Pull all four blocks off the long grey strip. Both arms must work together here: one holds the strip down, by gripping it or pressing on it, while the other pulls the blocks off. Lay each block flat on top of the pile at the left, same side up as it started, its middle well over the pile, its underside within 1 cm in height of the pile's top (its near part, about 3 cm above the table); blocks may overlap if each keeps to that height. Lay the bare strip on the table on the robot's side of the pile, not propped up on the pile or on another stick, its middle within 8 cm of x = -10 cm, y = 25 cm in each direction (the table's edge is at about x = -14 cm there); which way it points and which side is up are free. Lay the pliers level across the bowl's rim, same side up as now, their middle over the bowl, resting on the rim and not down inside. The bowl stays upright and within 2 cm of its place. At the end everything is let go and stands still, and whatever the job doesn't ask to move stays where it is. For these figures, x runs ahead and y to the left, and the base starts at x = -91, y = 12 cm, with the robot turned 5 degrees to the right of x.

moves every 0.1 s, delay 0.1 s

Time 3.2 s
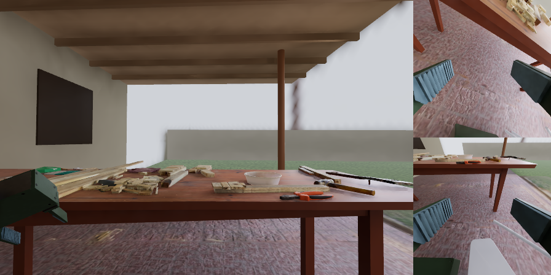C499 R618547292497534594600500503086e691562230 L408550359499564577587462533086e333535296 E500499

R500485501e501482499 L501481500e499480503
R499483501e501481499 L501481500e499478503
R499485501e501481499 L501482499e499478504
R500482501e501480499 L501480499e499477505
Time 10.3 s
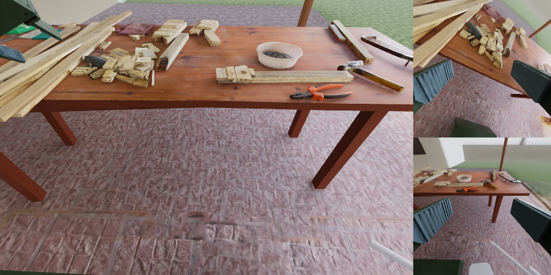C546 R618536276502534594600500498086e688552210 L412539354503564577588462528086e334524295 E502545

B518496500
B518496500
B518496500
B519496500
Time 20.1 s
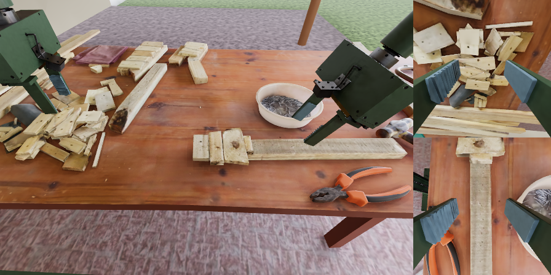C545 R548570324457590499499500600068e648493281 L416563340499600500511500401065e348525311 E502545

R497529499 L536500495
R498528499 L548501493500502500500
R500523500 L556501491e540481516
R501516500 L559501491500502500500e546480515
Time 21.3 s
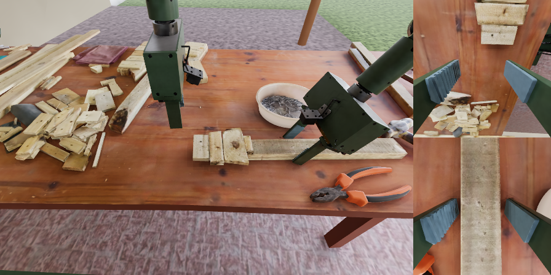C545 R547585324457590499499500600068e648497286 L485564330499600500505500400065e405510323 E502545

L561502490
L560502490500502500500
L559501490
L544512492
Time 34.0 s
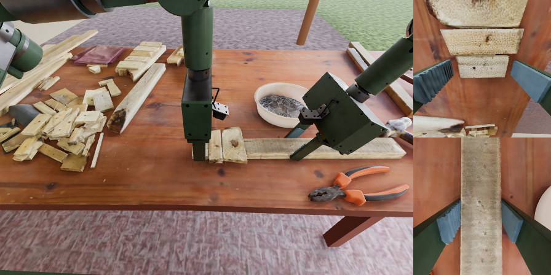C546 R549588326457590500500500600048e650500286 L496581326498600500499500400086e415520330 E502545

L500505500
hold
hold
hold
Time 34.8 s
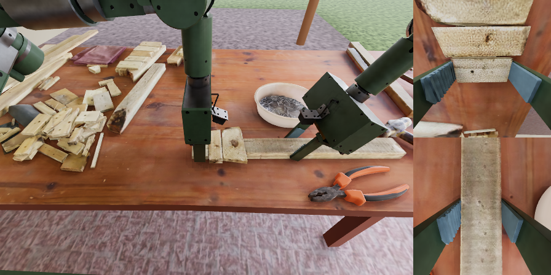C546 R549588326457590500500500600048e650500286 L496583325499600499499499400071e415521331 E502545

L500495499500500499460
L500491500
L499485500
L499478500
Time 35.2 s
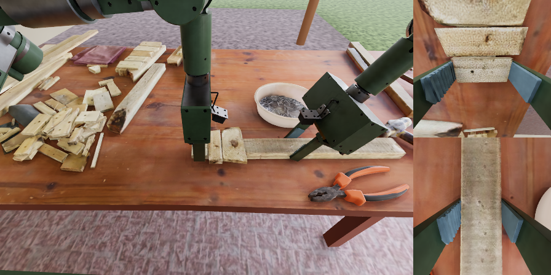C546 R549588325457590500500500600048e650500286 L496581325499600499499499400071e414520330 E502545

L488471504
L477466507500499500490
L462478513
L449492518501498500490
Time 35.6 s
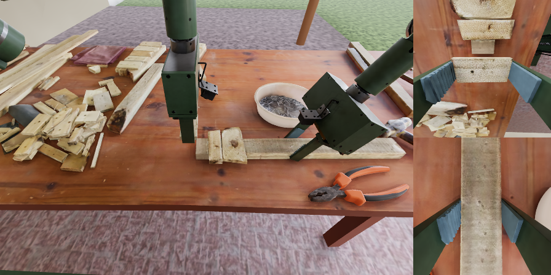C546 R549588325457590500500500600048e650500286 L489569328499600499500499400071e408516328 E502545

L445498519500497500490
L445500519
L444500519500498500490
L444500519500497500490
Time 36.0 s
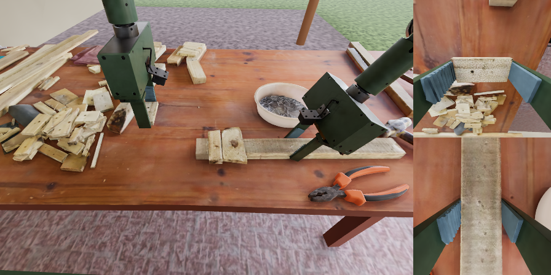C546 R549588325457590500500500600048e650500286 L468568335499600499503499400071e390518328 E502545

L445500519e455519493
L445500518500498499490e457519491
L445501519500497499490
L444501519500497500490
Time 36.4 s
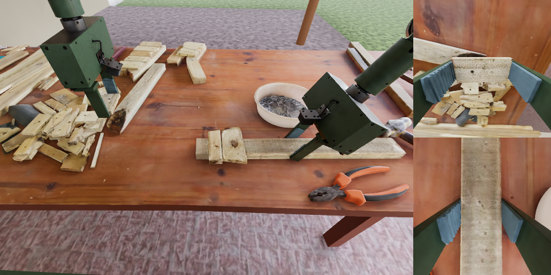C546 R549588325457590500500500600048e650500286 L441568345499600500506500400071e368526324 E502545

L453510515
L462520513500498500490
L479523507
L493523502
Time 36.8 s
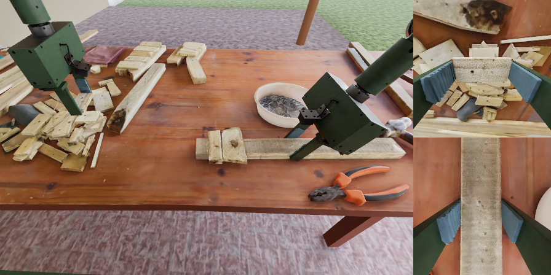C546 R549588325457590500500500600048e650500286 L424572351499600500508500400071e355533319 E502545

L498517500
L499512500
L500506500
Le498496498
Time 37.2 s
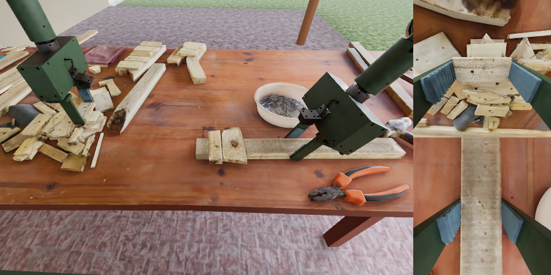C546 R549588325457590500500500600048e650500286 L422580351499600500509500400071e353538319 E502545

Le498496498
hold
hold
hold
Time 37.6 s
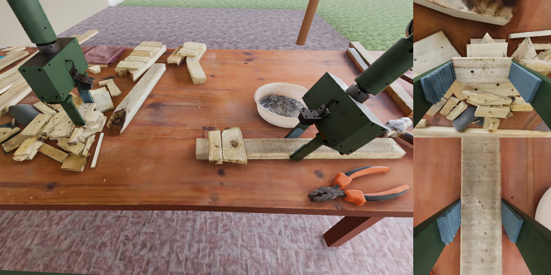C546 R549588325457590500500500600048e650500286 L422580351499600499509500400071e352537319 E502545

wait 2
L500500500500500500516
L500500500500500500516
L500500500500500500510
hold
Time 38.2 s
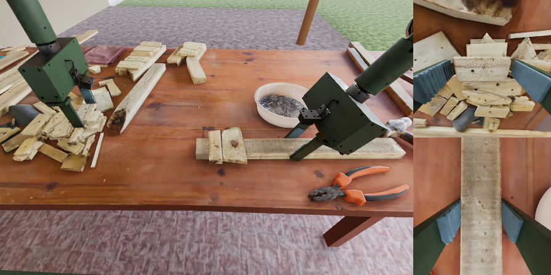C546 R549588325457590500500500600048e650500286 L422580351499600500509500400087e352537318 E502545

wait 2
L500494500
L500489500
L506479497500498500500
L512471495500496500500
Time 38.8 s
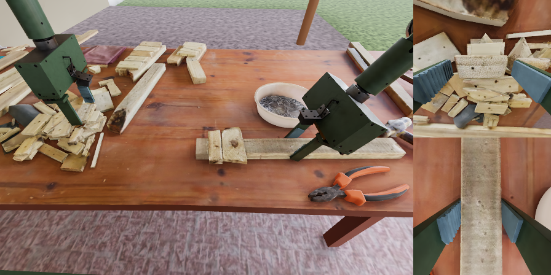C546 R549588325457590500500500600048e650500286 L422577351499600499509500400087e354535319 E502545

L531480489500486500500
L547491483500476500500
L553497480500476500500
L554499480501476500500
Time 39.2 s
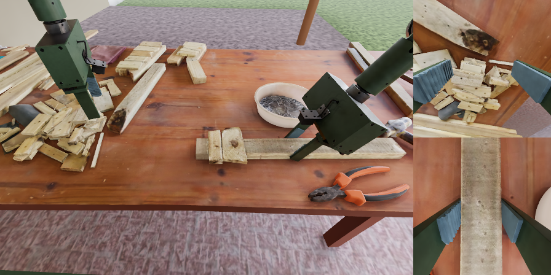C546 R549588325457590500500500600048e650500286 L437570345500600499536499407087e364526321 E502545

L554499480500476500500
L554499479500476500500
L554500479500476501500
L554499480500476501500
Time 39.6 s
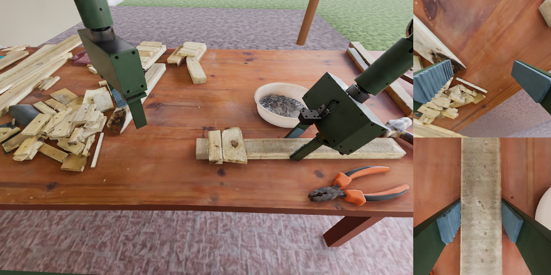C546 R549588325457590500500500600048e650500286 L460570336500600499569499428087e381516324 E502545

L554499479500476500500
L554500479500475500500
L554500479500475500500
L554500479500476500500
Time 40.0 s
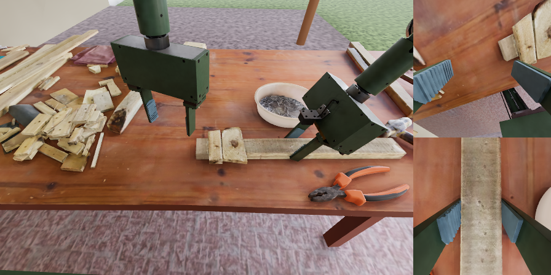C546 R549588325457590500500500600048e650500286 L484569327500600499592499460087e402506322 E502545

L553501480500476500500
L553501480500476501500
L538511485500484501500
L524523490501491500500e524508500
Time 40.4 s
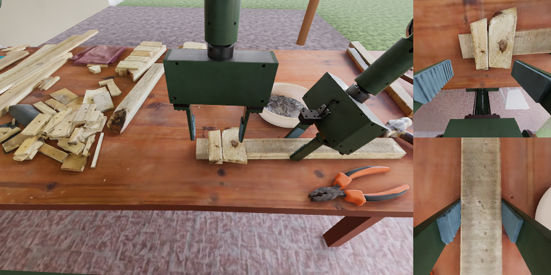C546 R549588325457590500500500600048e650500286 L504569319500600498600499493087e422499317 E502545

L511520496500495500500e511510505
L502514499
L500507500
hold
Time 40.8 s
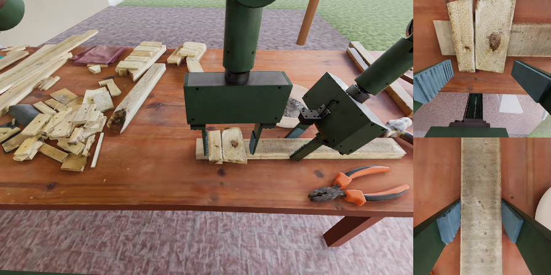C546 R549588325457590500500500600048e650500286 L510577316501600498600499502087e428502318 E502545

hold
hold
L500503500
L500507500
L500510499
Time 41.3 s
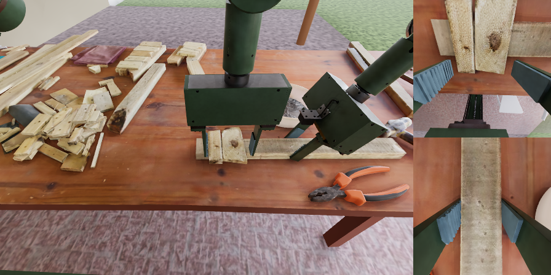C546 R549588325457590500500500600048e650500286 L511578316501600498600499502087e428502318 E502545

L500512499
L500510500
L500508500
L500505500
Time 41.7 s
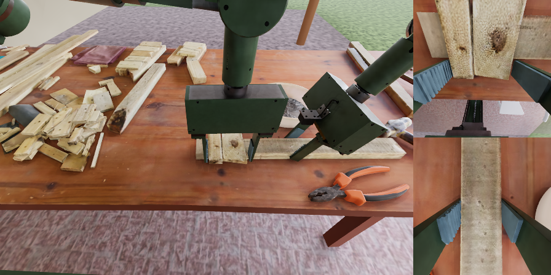C546 R549588325457590500500500600048e650500286 L511582316501600498600499502087e428504319 E502545

hold
hold
hold
L500499500501499501460
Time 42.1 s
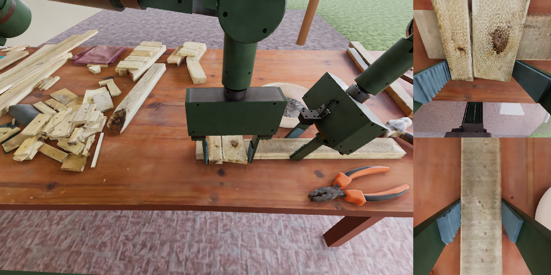C546 R549588325457590500500500600048e650500286 L511584316501600498600499502087e428504319 E502545

L500500500501499501460
L500500500500500500460
L500500500500500500460
L500500500500500500460
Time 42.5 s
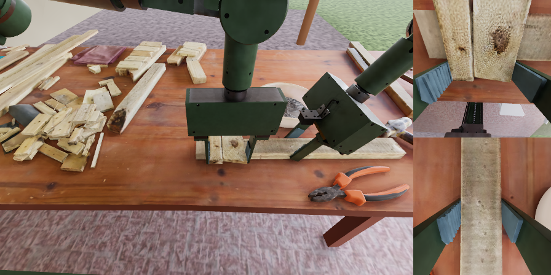C546 R549588325457590500500500600048e650500286 L510584316500600499600500502077e429504319 E502545

hold
L500496500497500500490
L500494499494500500490
L499491499491500500490
L500488499488500500490
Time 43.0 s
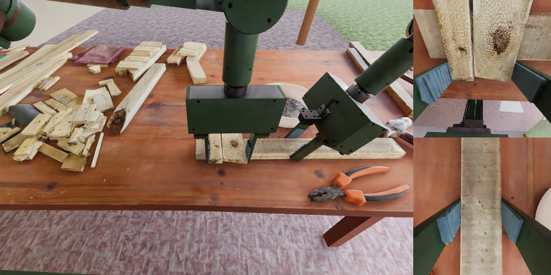C546 R548587325457590500500500600048e650500286 L510583316500600493600501502077e429505320 E502545

L500481499498500500490
L500475500509499500490
L500478501510500500490
L500484501508501500490
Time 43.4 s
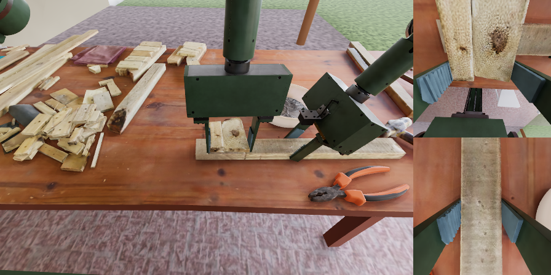C546 R548588325457590500500500600048e650500286 L510574316500600494600500503076e428503318 E502545

L500492500504500500490
hold
hold
hold
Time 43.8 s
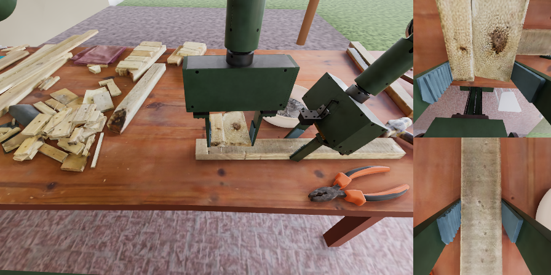C546 R548588325457590500500500600048e650500286 L511570316500600499600500503076e428499315 E502545

L494500501
L489500502
L477499505
L466498506
L455497509
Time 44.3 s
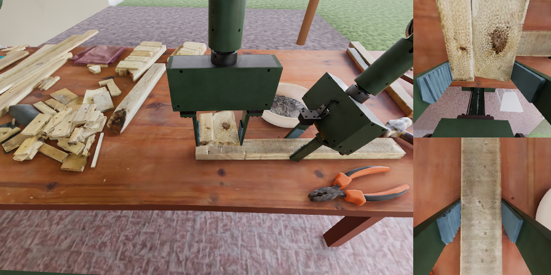C546 R548588325457590500500500600048e650500286 L503571317500600499600500503076e420499317 E502545

L447497511
R501495500 L444497511
R501490500 L442497511
R496478499 L442497511
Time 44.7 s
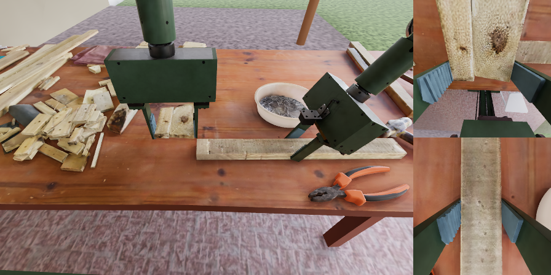C546 R549587325458591499500501600048e649499286 L480570322500600499600500503076e399500318 E502545

R492466498 L442497511
R471472494 L442498511e446519496
R452482490 L442498511e448521493
R445491487 L443498511
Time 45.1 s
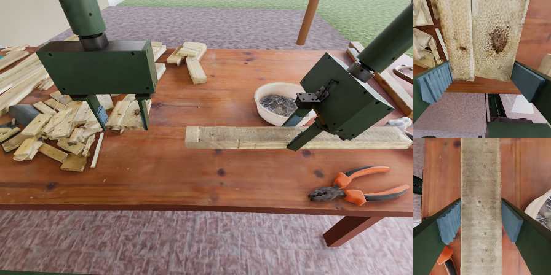C546 R541576323458591499501501600048e643494286 L455569327500600499600500503076e375506316 E502545

R443498486 L443497511
R442500485500500500490 L442497510
R441500486 L442498510
R441500486e447494514 L442498511
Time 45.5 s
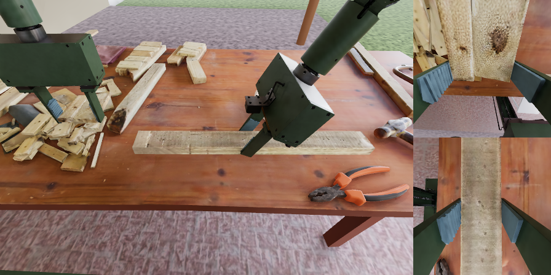C546 R519575318457591499501501600048e625487291 L433568331500600499600500503076e356513311 E502545

R442501485500500499490e446497512 L443498510
R442501485 L452510508
R442501485 L462522507
R441501485 L479524504
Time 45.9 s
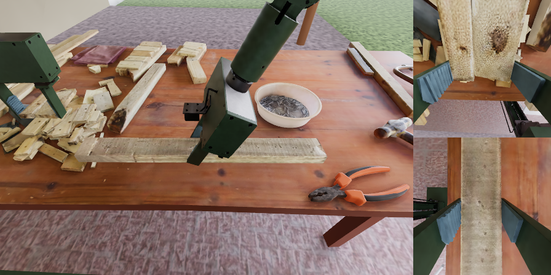C546 R490575313458591500502501600048e599485296 L408570336500600499600500503076e339524302 E502545

R441501485500500500490 L493523501
R442501485 L498517500
R442501485e447512500 L499512500
R443503485499500500490e448516499 L500506500
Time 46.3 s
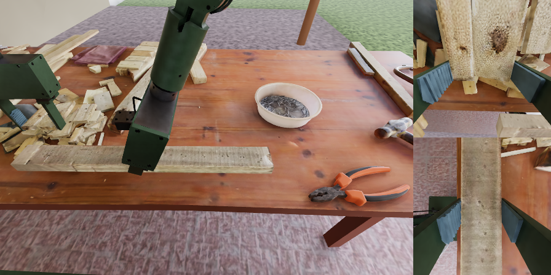C546 R468575308458591500502501600048e577485296 L404578336500600499600500503076e335530300 E502545

R444505485
R459515488
R473526491
R487523496
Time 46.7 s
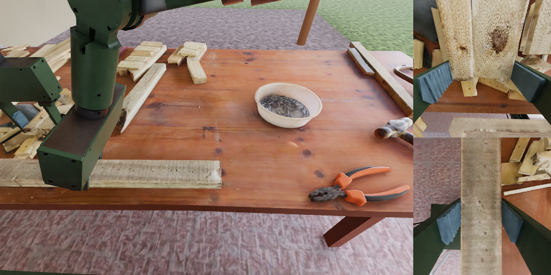C546 R444579302458591499502502600048e556492294 L404580336500600499600500503076e335530300 E502545

R496518498e495512509
R499513500e500511510
R500510499
R500505500
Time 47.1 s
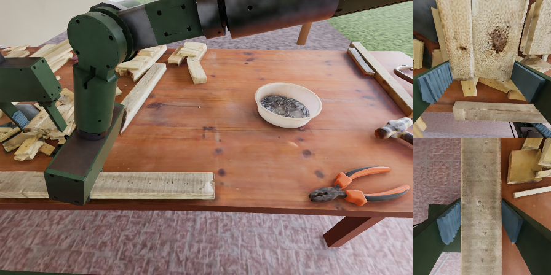C546 R442586301458591499502502600048e552497297 L404580336500600499600500503076e335530300 E502545

hold
hold
hold
R500500500500501500528 L500500500500500500514
R500500499500501500528 L500500500500500500511
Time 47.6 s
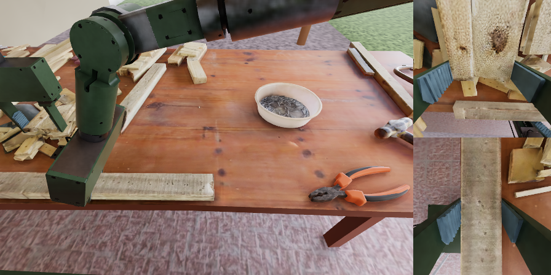C546 R442587301458591499502502600048e552497297 L404580336500600499600500503075e335530300 E502545

R500499499500500500520 L500499500500500500507
R500500500
hold
hold
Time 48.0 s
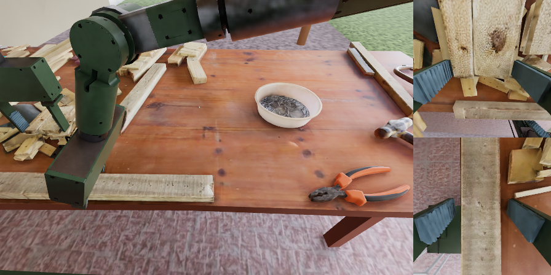C546 R442587301458591499503502600075e552497297 L404580336500600499600500503087e335530300 E502545

hold
R500494500 L500495500
R500489500 L500491500
R501477500 L500480499
R502466500 L499470498
R520465500501499499500 L497461493506500501500
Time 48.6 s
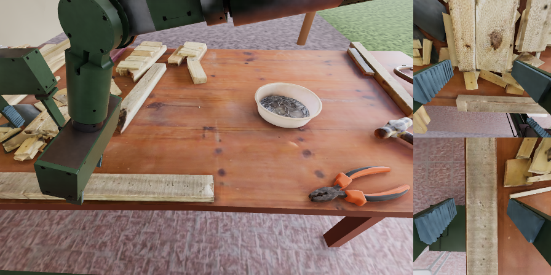C546 R443580301458591499503502600075e555495296 L404574336500600499600500503087e335527299 E502545

R537468500501498497500e534484502 L496455487511500501500
R549482501501498496500e542488507 L495462484514500500500
R556495500500497496500 L494470484516500500500
R558498501500497496500 L495481488511500500500
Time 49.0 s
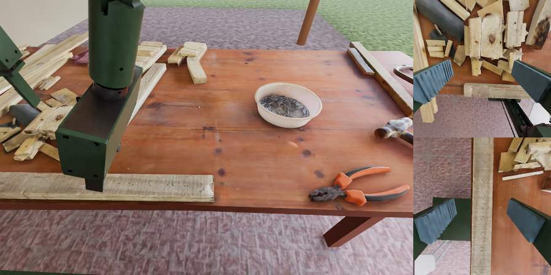C546 R459570300462593499499501600075e568489296 L402557331500599515600500503087e334521293 E502545

R558499501501498496500 L497488493507500500500
R559499500501498496500 L498495497503500500500
R559499500501497496500
R558499501501497496500
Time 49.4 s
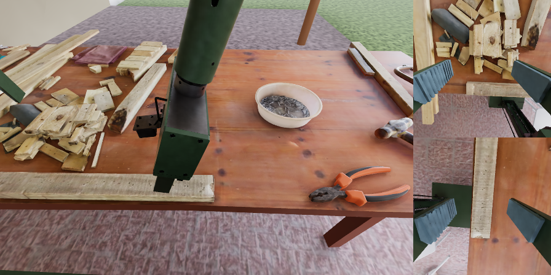C546 R485570300469595498495500600075e589485296 L401553328500597524600499503087e331520289 E502545

R558499501500498496500
R558499500500498496500
R558499500501497496500
R559499500501498496500
